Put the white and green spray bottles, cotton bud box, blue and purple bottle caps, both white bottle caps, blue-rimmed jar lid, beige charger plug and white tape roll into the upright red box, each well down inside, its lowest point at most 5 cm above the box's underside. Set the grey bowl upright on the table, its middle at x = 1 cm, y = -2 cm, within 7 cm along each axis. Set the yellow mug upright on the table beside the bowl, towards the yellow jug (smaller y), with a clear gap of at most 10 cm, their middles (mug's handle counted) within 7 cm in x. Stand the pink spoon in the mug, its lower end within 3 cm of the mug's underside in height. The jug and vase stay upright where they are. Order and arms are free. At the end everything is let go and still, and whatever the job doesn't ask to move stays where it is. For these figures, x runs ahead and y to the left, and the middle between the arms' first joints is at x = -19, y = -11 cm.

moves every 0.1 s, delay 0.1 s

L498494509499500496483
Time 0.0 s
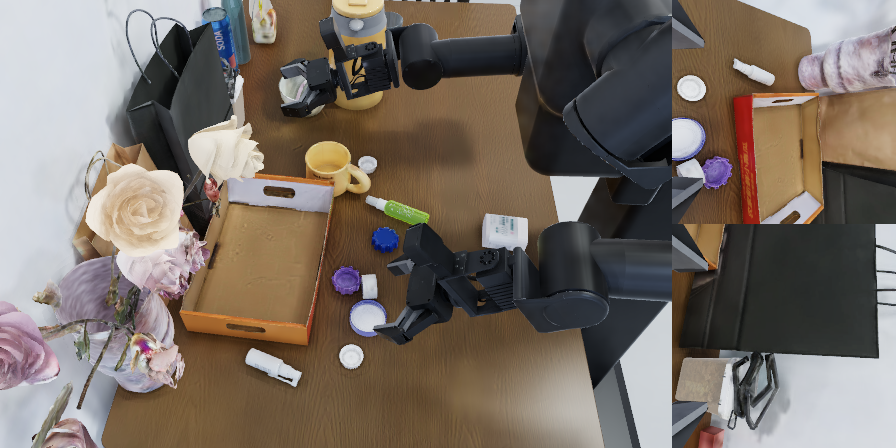C553 R464699485404526493492497600107e602667489 L513705367422560518522499598107e635641346

L496488517498500493483
L490483527499500493476e478522493
L489486531498499491486e467531497
L487490535498501491491
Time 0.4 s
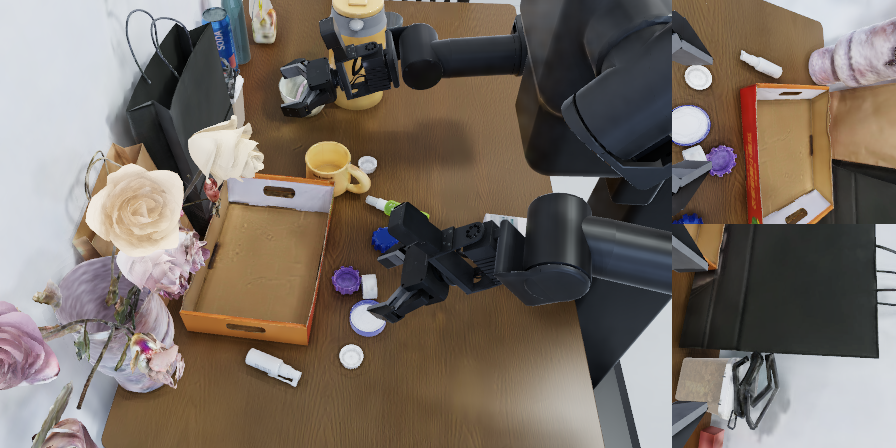C553 R464699485404526493492497600107e602667489 L513704374431571515520499598084e630647346

L485493537499501492500
L486504533499500491500
L486512530498500490500
L489520524498499490500e460522525
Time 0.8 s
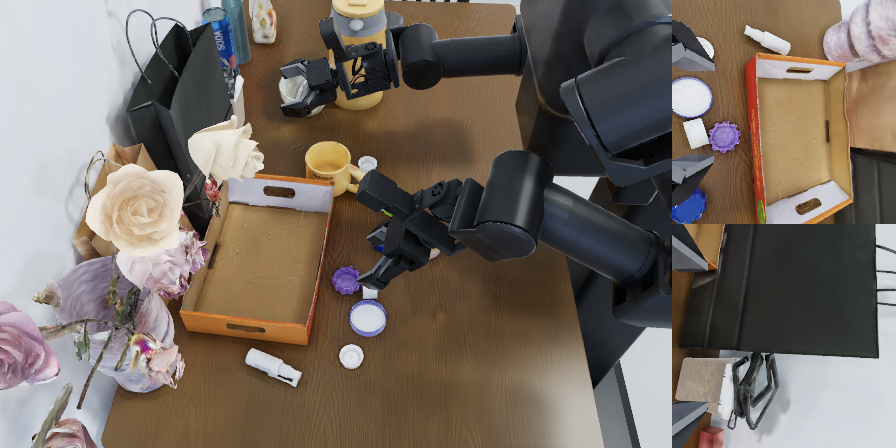C553 R464699485404526493492497600107e602667489 L510706386443581512520499598078e614660354

L490522521498499490500e464516521
L493515508498499494500
L493512508500500496500
L496517508499500494500
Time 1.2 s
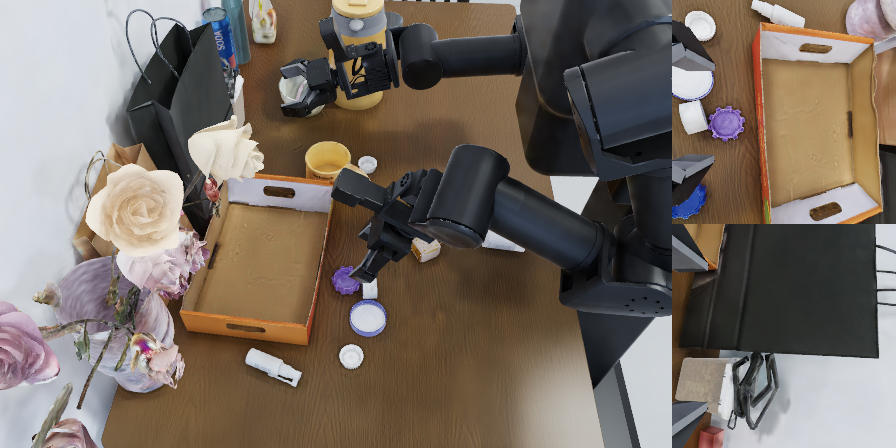C553 R464699485404526493492497600107e602667489 L508713393453588510519499598078e602666362

L497519507498499493500
L495510502498499497500
L496508502499500498500
L498509504499500497500
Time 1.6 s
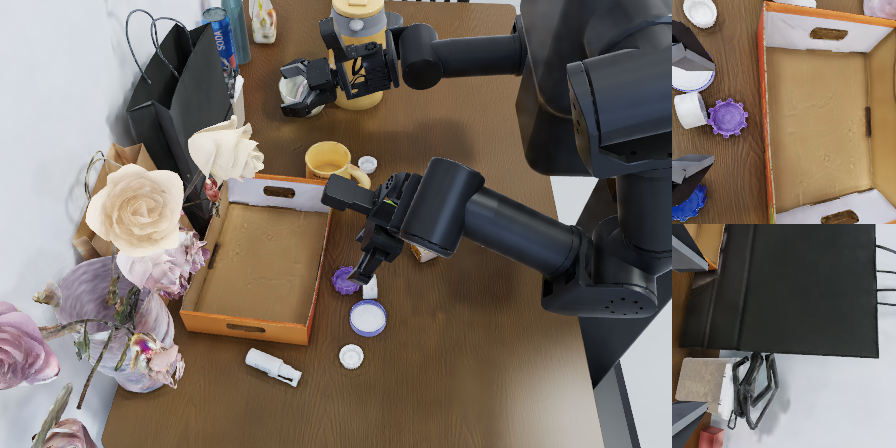C553 R464699485404526493492497600107e602667489 L507719395460591508519500598078e596668362

L498510504499500497500
L497508502500500498500
L498506502500499498500
L498505503500499498500
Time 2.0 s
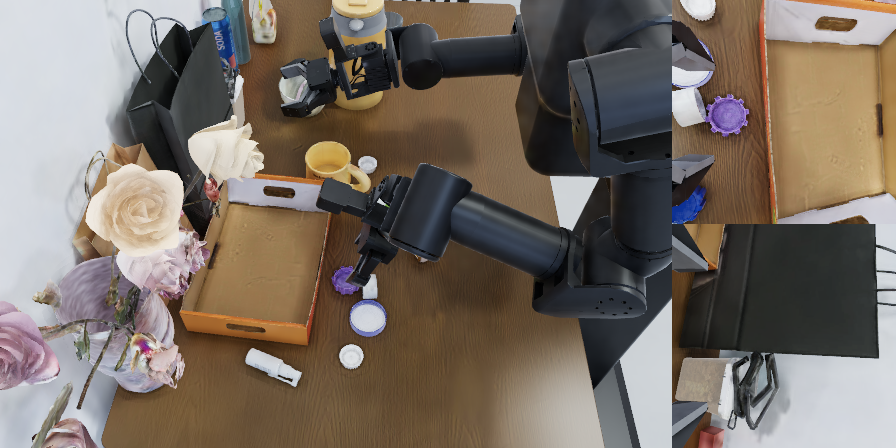C553 R464699485404526493492497600107e602667489 L507723397464593507519499598078e593669362

L498506502499500498500
L498506502499500498500e490502494
L498504502e491501491
L498502498
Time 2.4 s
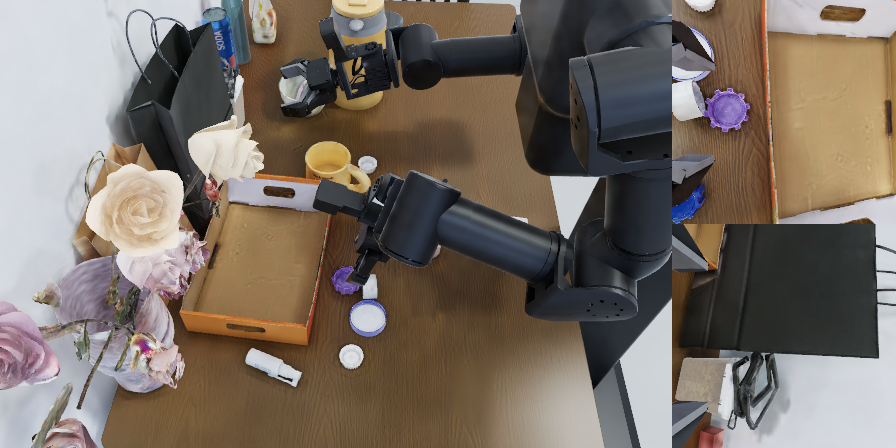C553 R464699485404526493492497600107e602667489 L506725398467594506518500598078e590669362

hold
hold
hold
L497508501
L494516501
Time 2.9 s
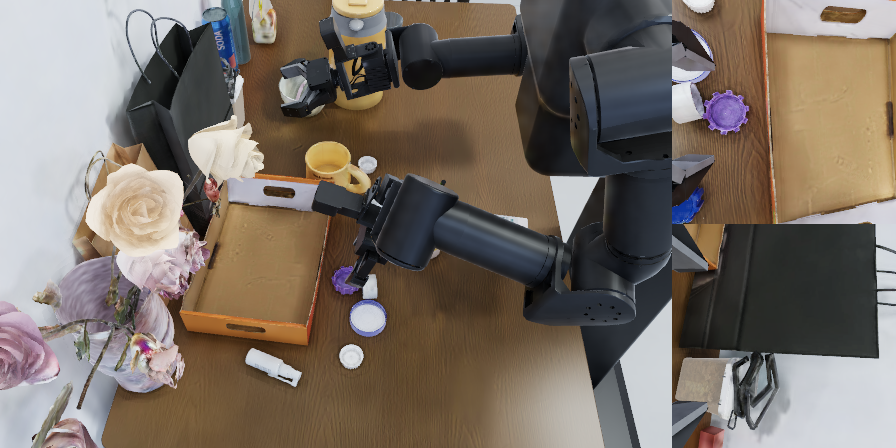C553 R464699485404526493492497600107e602667489 L506726398466594506518500598078e589669359

L493520500
L493517500e486500480
L495514501e486499479
L496510497
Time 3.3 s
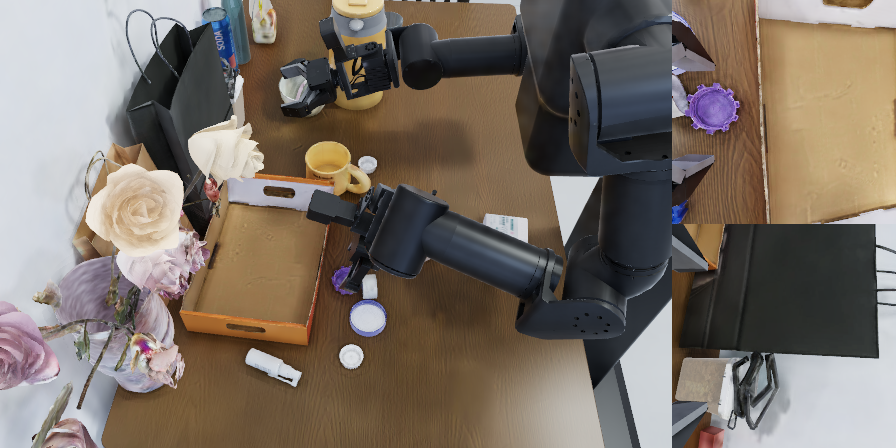C553 R464699485404526493492497600107e602667489 L503733398466594507518500598078e586670354

L497507499
L497507501
L497508500e489498484
L498507500e487498482
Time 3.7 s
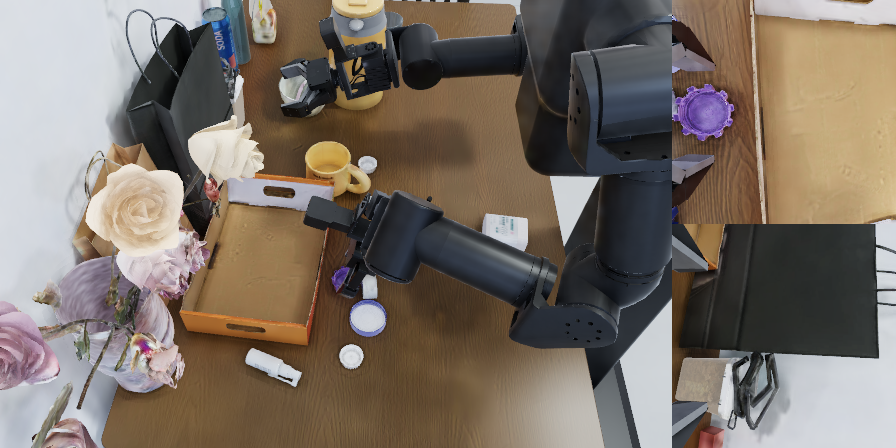C553 R464699485404526493492497600107e602667489 L503736399467594507518499598078e583669351

L497507496
L497506500
L497506501
L498504500500500500460e494499493
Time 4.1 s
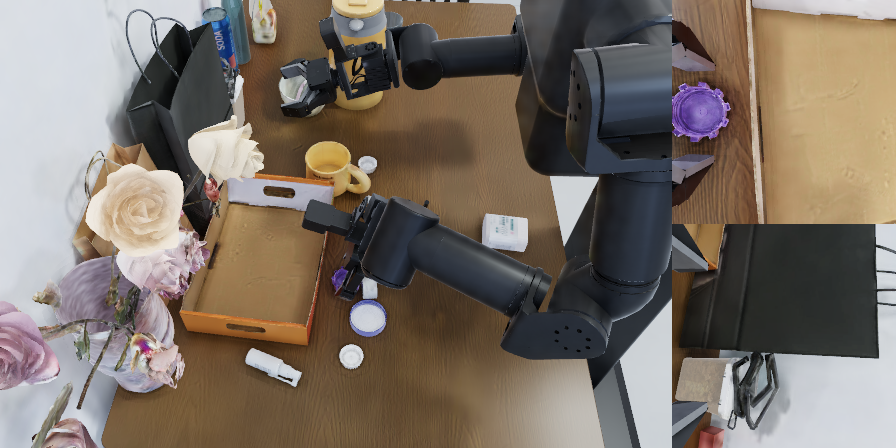C553 R464699485404526493492497600107e602667489 L502738398467594506518500598078e580669347

L499501500500500500460e495499493
L499500498500500500465
L500500500500500500479
L500500500500500500479
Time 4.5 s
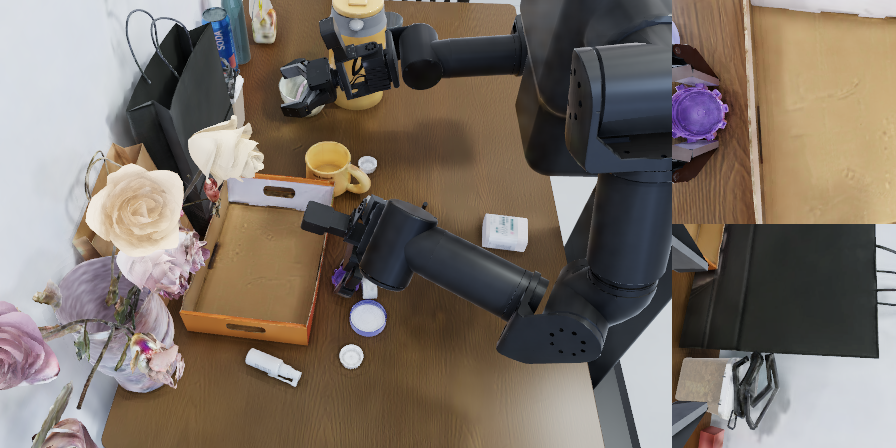C553 R464699485404526493492497600107e602667489 L501739398467594507518500598053e579669346

L500500500500500500479
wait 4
L502480499
L504460499
L497449500501499501490
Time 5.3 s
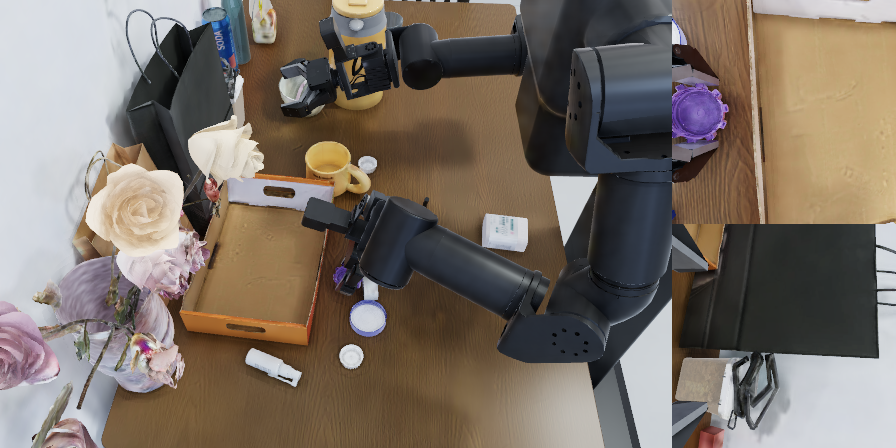C553 R464699485404526493492497600107e602667489 L502734398467594506519500598053e579669346

L491449500501498501490e492502511
L479461501e477501505
L470474499500498501490
L465487500
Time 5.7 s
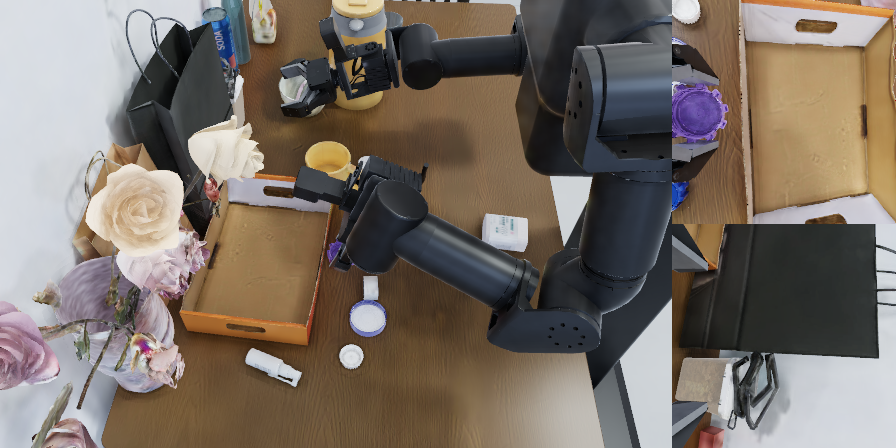C553 R464699485404526493492497600107e602667489 L498717398467594506517500599053e575669350

L462494503e461494494
L463502502500499501490e461491485
L463509498
L471519499499499501490
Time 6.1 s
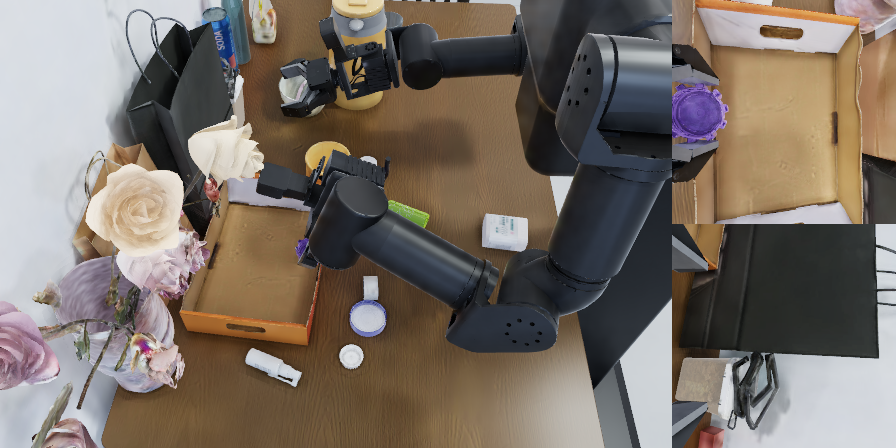C553 R464699485404526493492497600107e602667489 L484716398467594505514499599053e562667349

L477525500
L488528501e485493490
L494525500e489494489
L497522497499500499490
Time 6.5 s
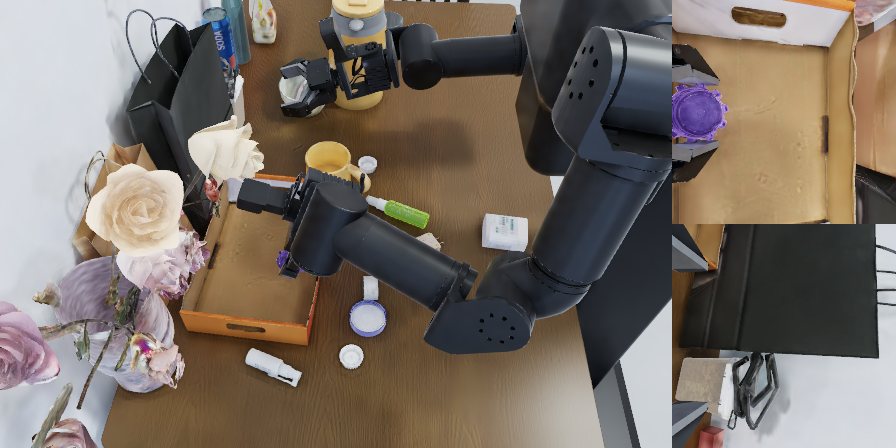C553 R464699485404526493492497600107e602667489 L476727398466594505513500599053e555665347

L499512499
L500510500
L500511501
L501511501
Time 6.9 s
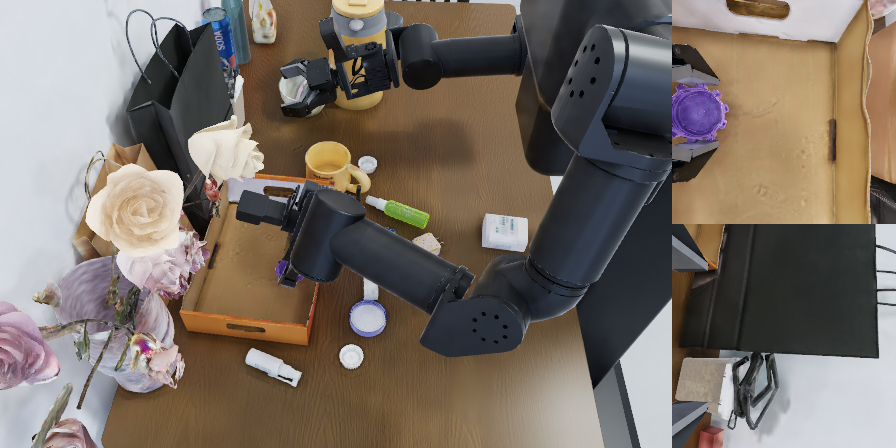C553 R464699485404526493492497600107e602667489 L476732398466594505513500599053e553665346

L500509500e496497494
L500507500e495497493
L500507498
L500507500
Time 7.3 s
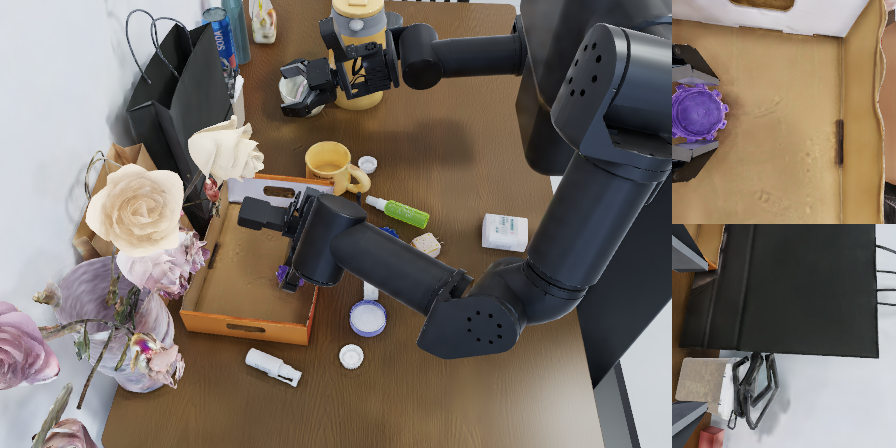C553 R464699485404526493492497600107e602667489 L476735398467594505513499599053e552664344

L500507500
L500505500
L500502501500500500514
L500500501500500501512
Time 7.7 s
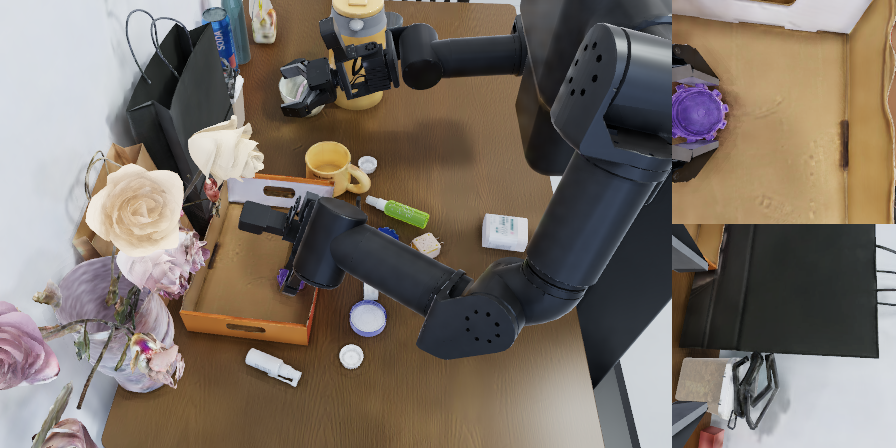C553 R464699485404526493492497600107e602667489 L476737398467594504513500599054e552664344

L500500501500500501510
hold
hold
hold
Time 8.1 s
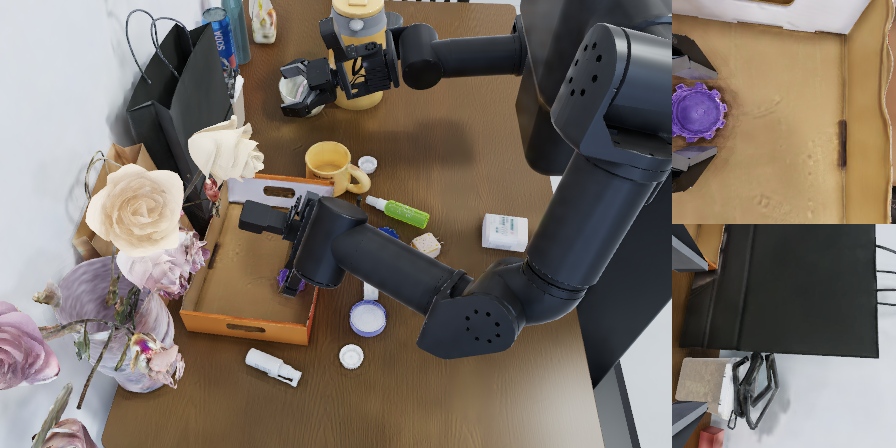C553 R464699485404526493492497600107e602667489 L476737398466594504512500599064e552664344

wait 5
L500480500
L500461500501501501500
L497450496502502504500
L499449489501503505500
L501463480501503505492
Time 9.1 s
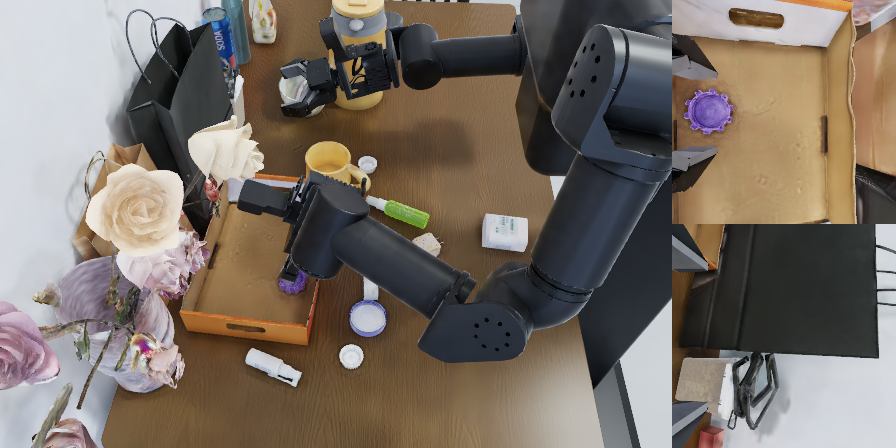C553 R464699485404526493492497600107e602667489 L476722398464593506515499599064e554663341

L501477473501503505492
L505492466501503504489
L505499465501504505493
L504504462500503505492
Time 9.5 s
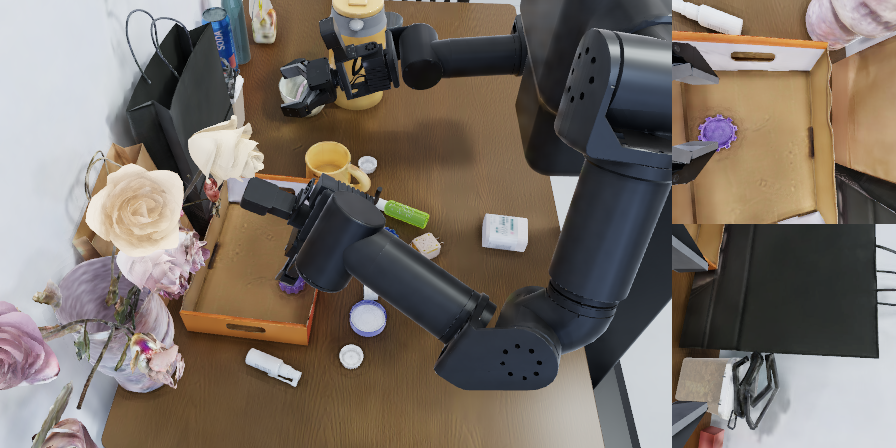C553 R464699485404526493492497600107e602667489 L477714386457589512521498598052e559659328

L504504462500503505495
L502505462500504505500
L501505462500504505500
L500505462501504505500
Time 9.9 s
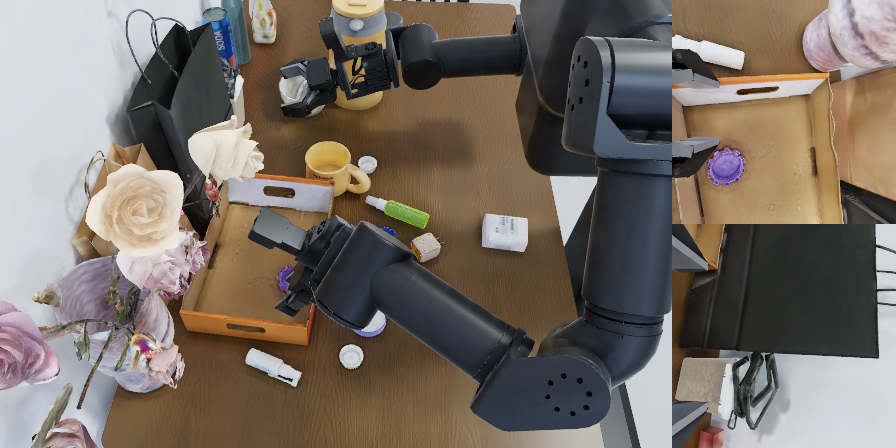C553 R464699485404526493492497600107e602667489 L478715374451586515527498596048e566653316

L501505462501504505500
L502504475499502503500
L503505480499502503500e512491490
L501505481501503504500
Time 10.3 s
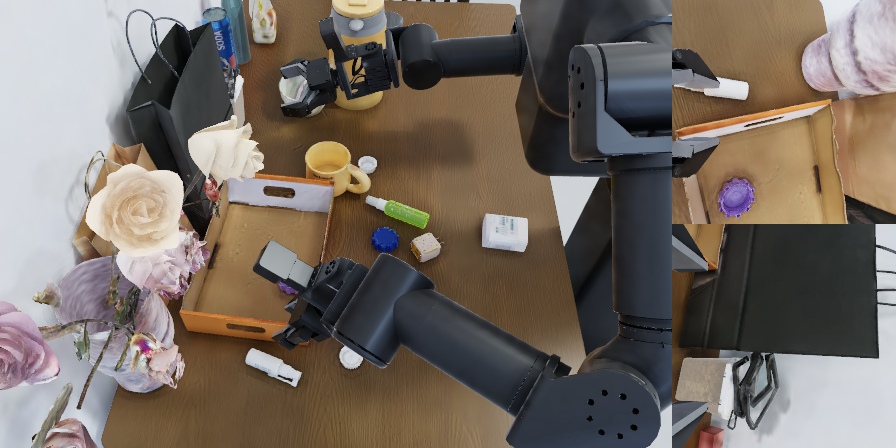C553 R464699485404526493492497600107e602667489 L478716362446582519532499595048e571645306

L502507477501502503500
L502506485
L502507489500500501500
L500507491500501502500
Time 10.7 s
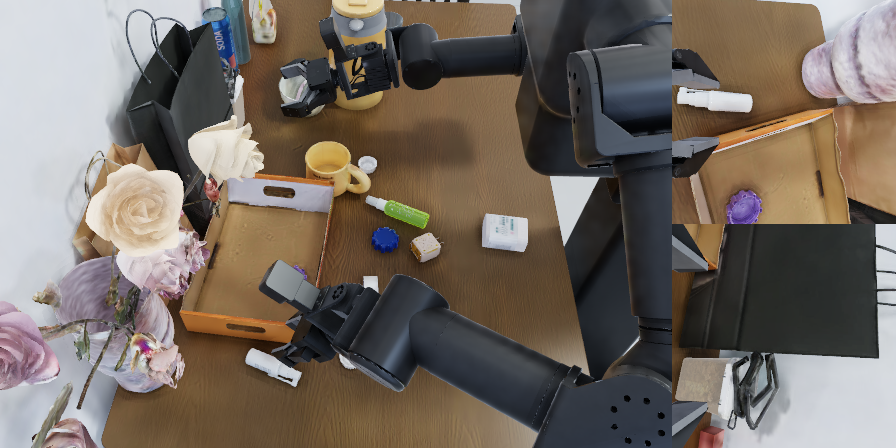C553 R464699485404526493492497600107e602667489 L478718356444580522535499594048e575642303

L501509489500501502500
L502507492
L502507493500500501500
L501506494
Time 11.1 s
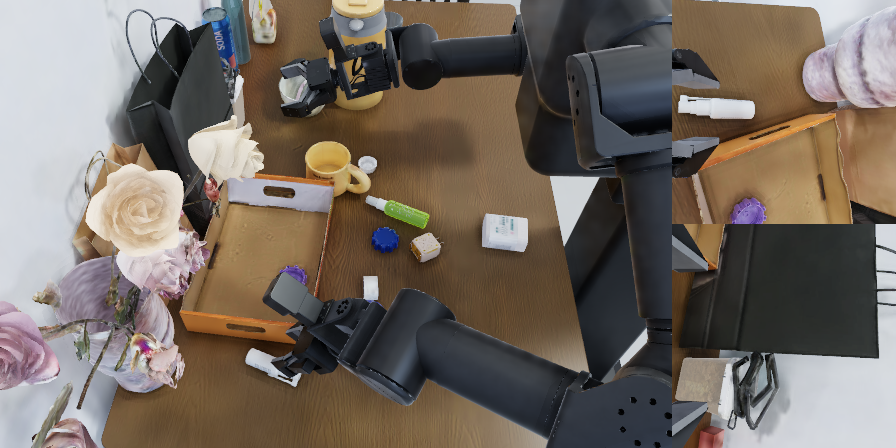C553 R464699485404526493492497600107e602667489 L478721353441578523536499593048e576641302

L502506494500501501500
L501505494
L501505495
L500502497
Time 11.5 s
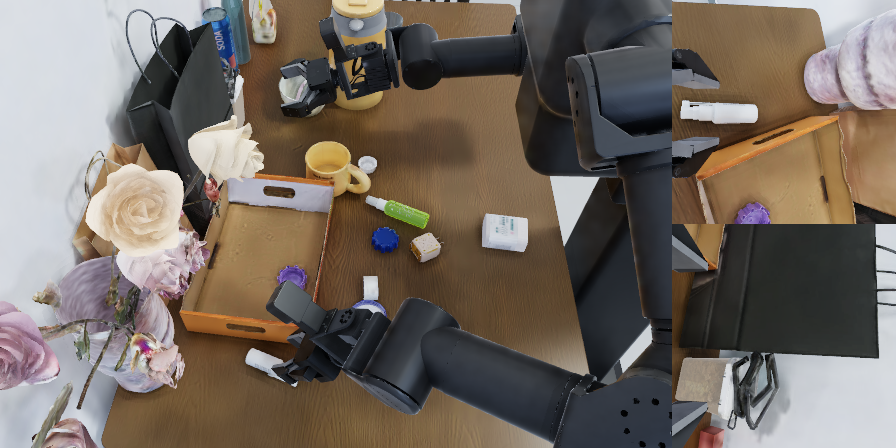C553 R464699485404526493492497600107e602667489 L479723351441577524537500593048e577641302

hold
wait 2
L494509501500503500500
L488517503500505500500
L483519505500503500500
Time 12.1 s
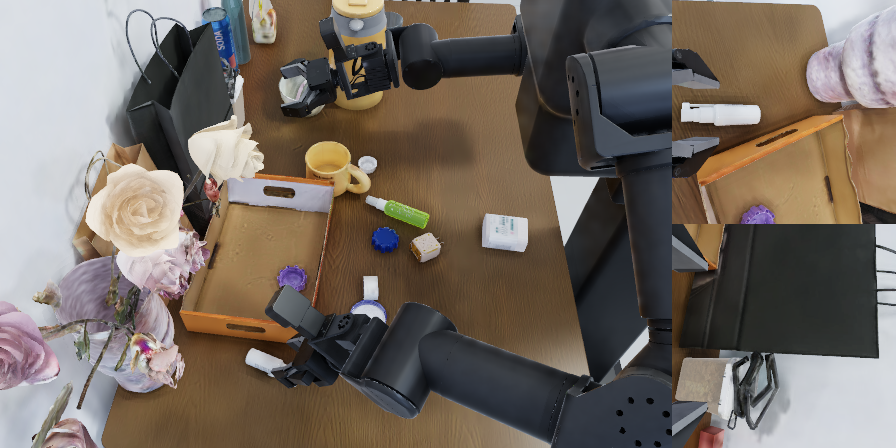C553 R464699485404526493492497600107e602667489 L477727351442577526541500591048e575642303

L483516506501502501500
L486513506
L492507504
L493505504
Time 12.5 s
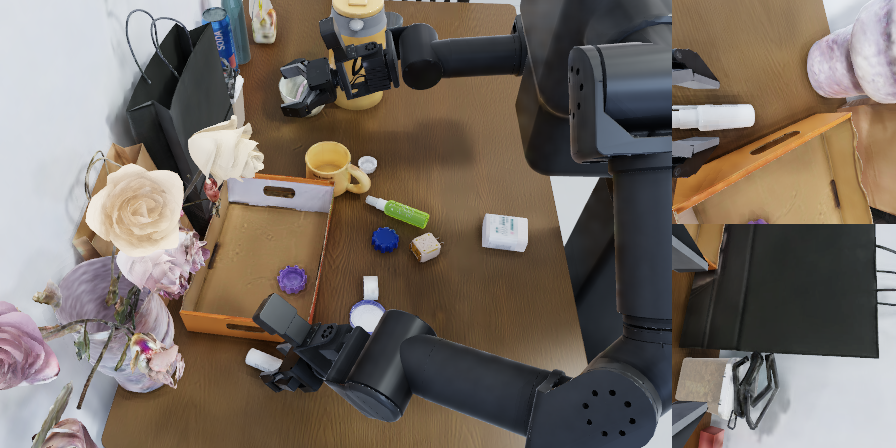C553 R464699485404526493492497600107e602667489 L473732353442577528543499590048e572647307

L492506503
L493507504
L493505504
L494504503
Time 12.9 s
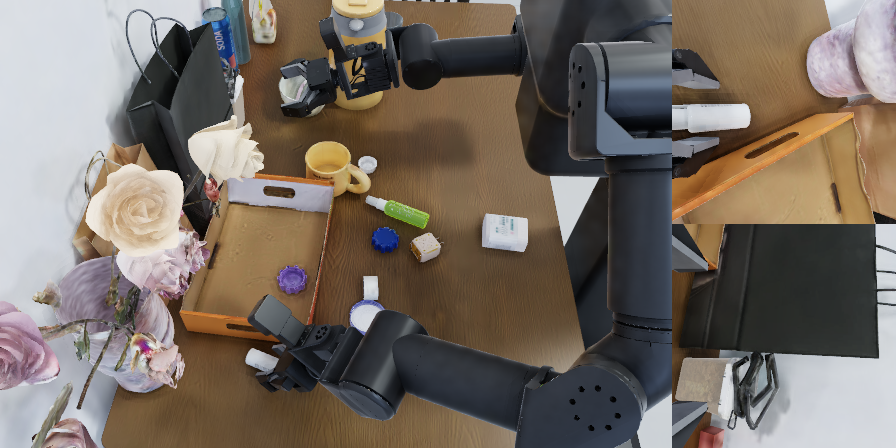C553 R464699485404526493492497600107e602667489 L470735354442577528543500590048e570649310

L494504503
L495504503
L495504503
L496502502500500500462
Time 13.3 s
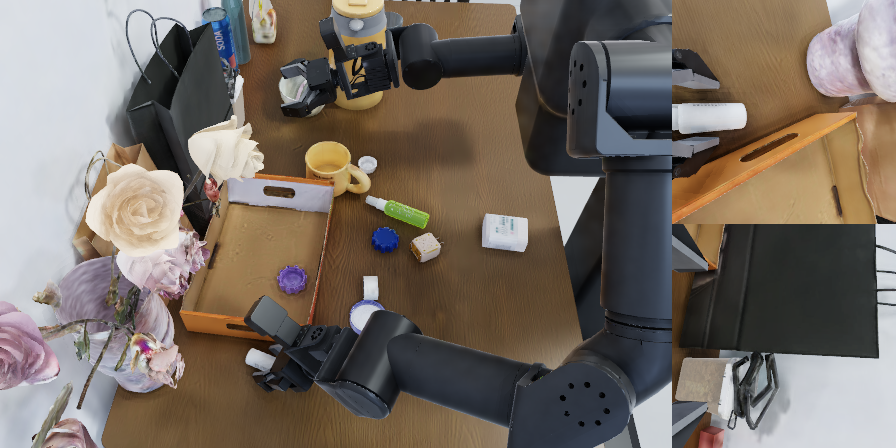C553 R464699485404526493492497600107e602667489 L469737354442577528543500590048e569650311

L498500501500500500462
L499499501500500500474
L500500501500500500483
L500500501500500500483
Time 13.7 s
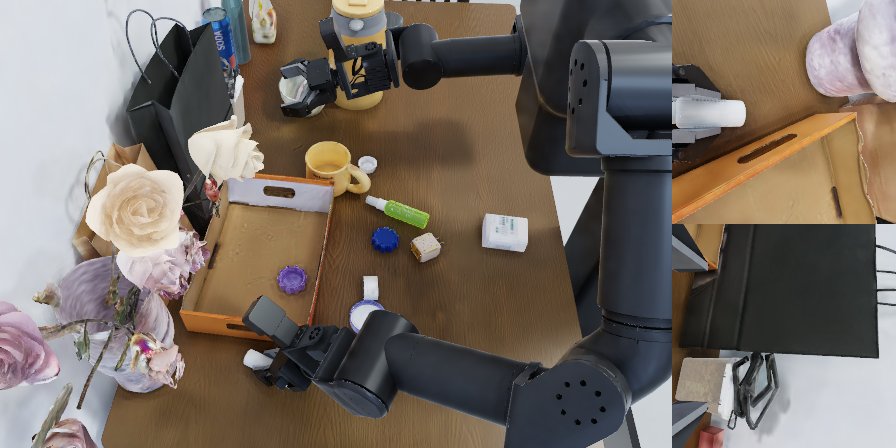C553 R464699485404526493492497600107e602667489 L468737355442577528543500590028e568650311

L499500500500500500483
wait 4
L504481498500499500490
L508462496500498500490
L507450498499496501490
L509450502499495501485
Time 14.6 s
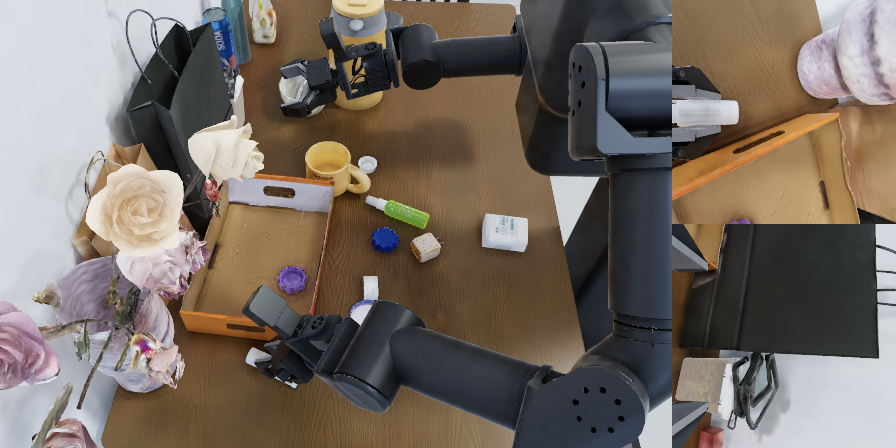C553 R464699485404526493492497600107e602667489 L470725354441577525539500592013e570647307

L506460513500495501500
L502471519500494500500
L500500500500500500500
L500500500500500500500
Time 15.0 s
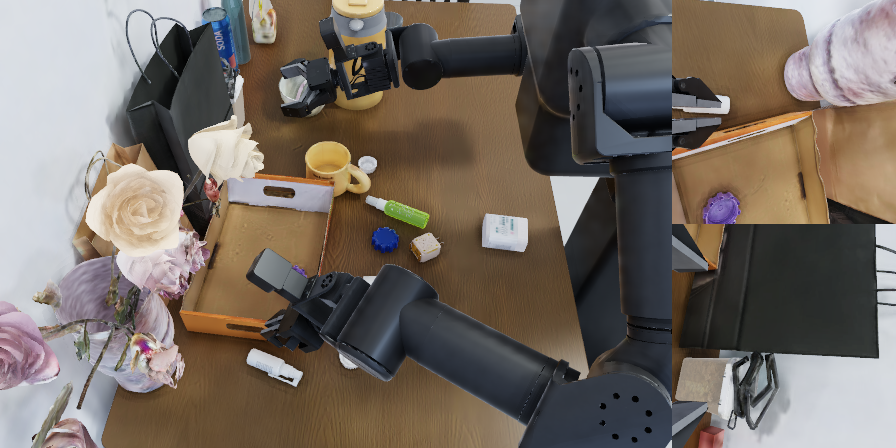C553 R464699485404526493492497600107e602667489 L472714359440577522534500594010e572645305

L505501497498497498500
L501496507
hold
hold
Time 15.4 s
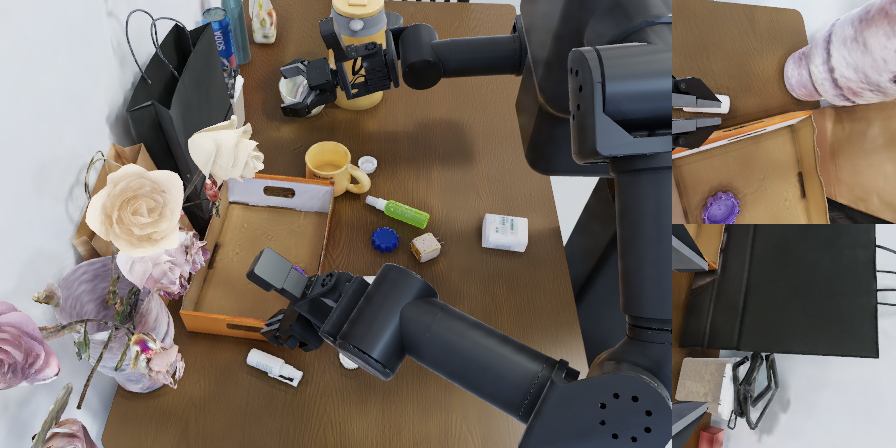C553 R464699485404526493492497600107e602667489 L472714359440578521533500595010e573645306

hold
hold
L504507493500503500517
L507513488500506501517
L509516486500505500512
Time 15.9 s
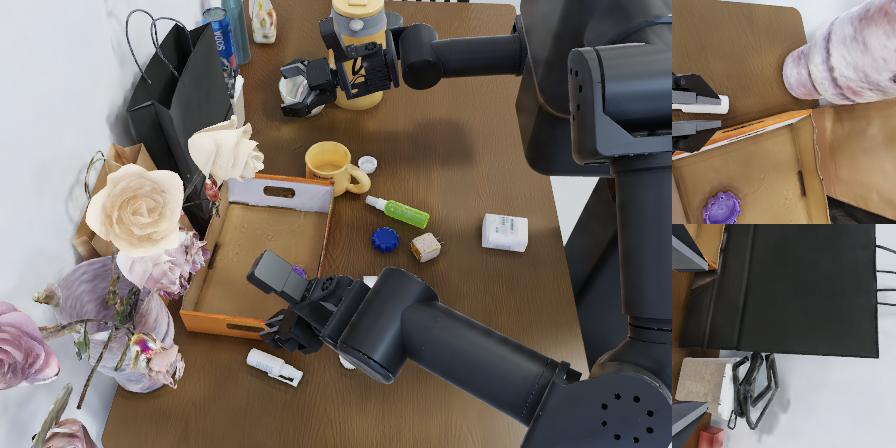C553 R464699485404526493492497600107e602667489 L472715357440577523535500593020e573644305

L509514490500504499523
L507511491500504499521
L506509493500503500513
L505507494500502500500
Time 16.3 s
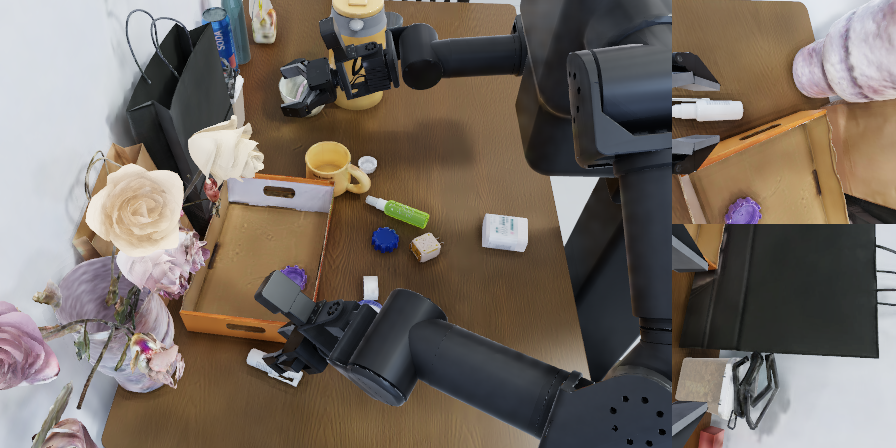C553 R464699485404526493492497600107e602667489 L475720354441577527541500591045e574641302

L505507496500502499500
L504506495500503500500
L503506495
L504506495500502500500
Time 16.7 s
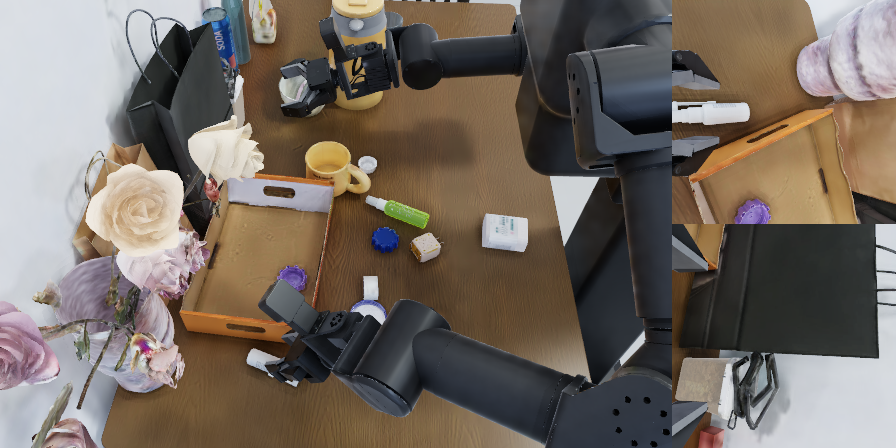C553 R464699485404526493492497600107e602667489 L476722351442576529544500590046e575640302

L503504497
L502502498
L502501500
hold
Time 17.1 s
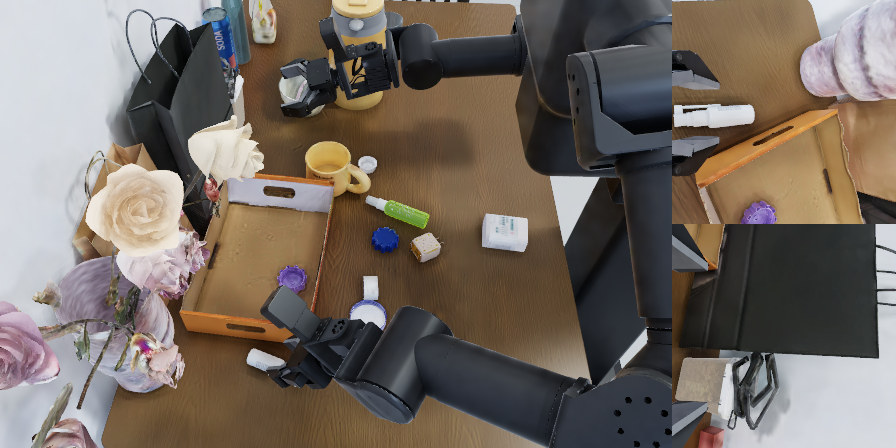C553 R464699485404526493492497600107e602667489 L477723351443576529545500589046e575640301

hold
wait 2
L495509505
L489517508500499500500
L486519511500498500495
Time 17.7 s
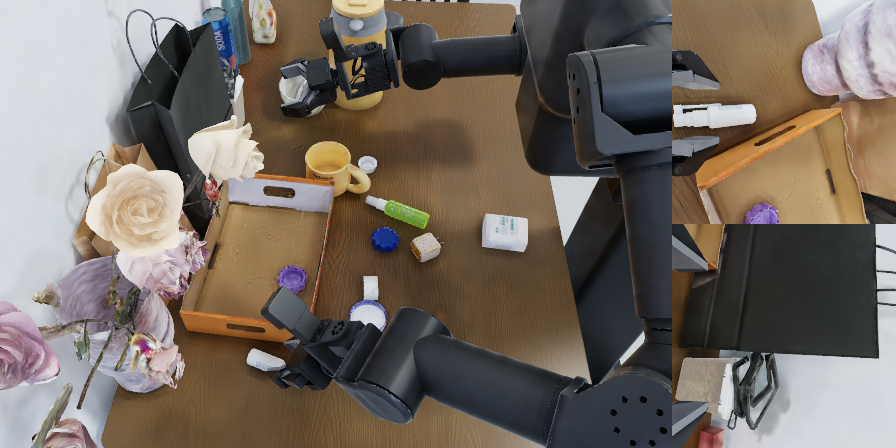C553 R464699485404526493492497600107e602667489 L476727352443577529545500589046e574642303

L486516510500499500495
L488513508
L492507504
L493506503
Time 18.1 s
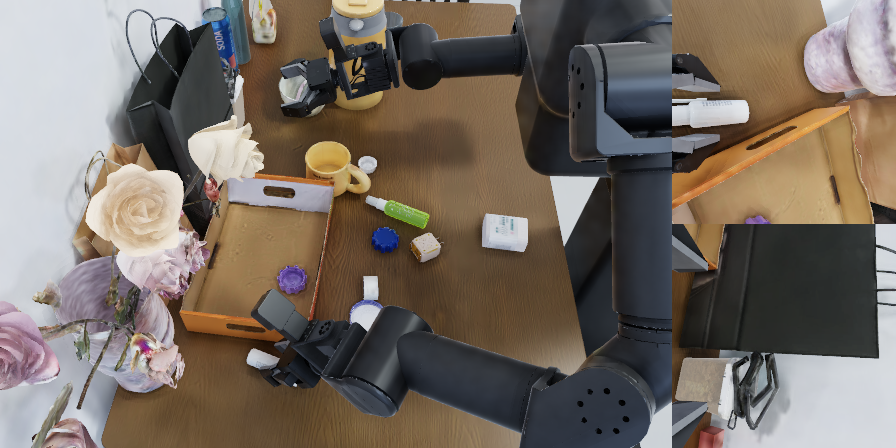C553 R464699485404526493492497600107e602667489 L472732355443577528544500590042e571648308

L492507503
L493507504
L493504504
L494504503
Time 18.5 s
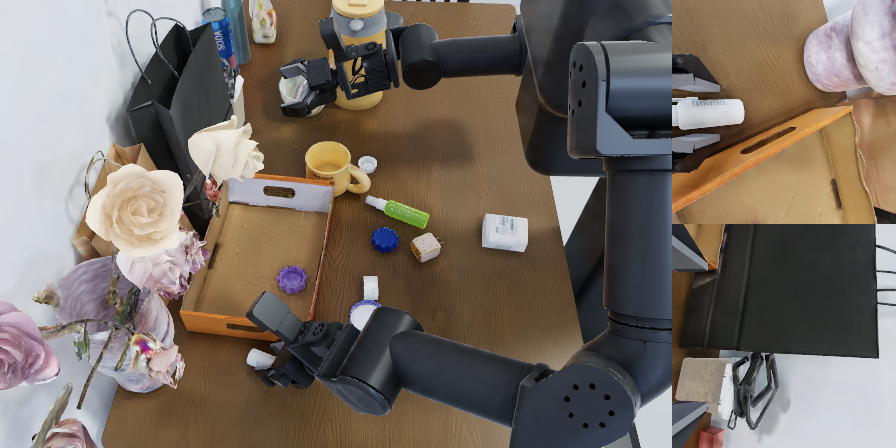C553 R464699485404526493492497600107e602667489 L470735355443577528544500590042e569650311

L494504502
L495505502
L495504502
L497502502500499500468
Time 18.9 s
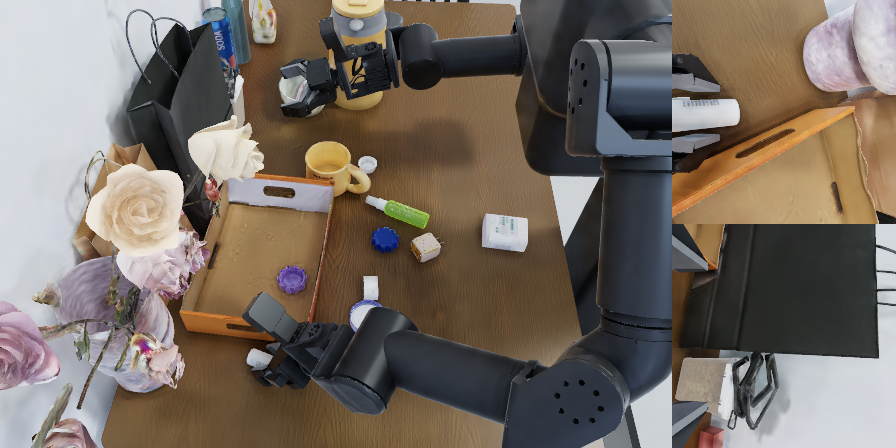C553 R464699485404526493492497600107e602667489 L468737356443577528544500590042e568651312

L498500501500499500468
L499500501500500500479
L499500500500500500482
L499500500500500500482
